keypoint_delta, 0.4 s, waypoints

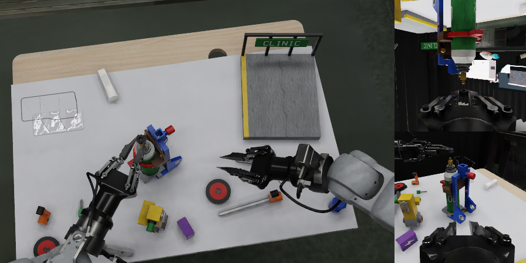R 57 1149 354, -83 50 25, 29 0 96, 23. L -119 1061 374, 44 -1 90, -90 0 44, 18. Camera 1270, 0 94 35, 100 0 0

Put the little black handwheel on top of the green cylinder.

R500498502501500505499500496 L502511500516497493484497508
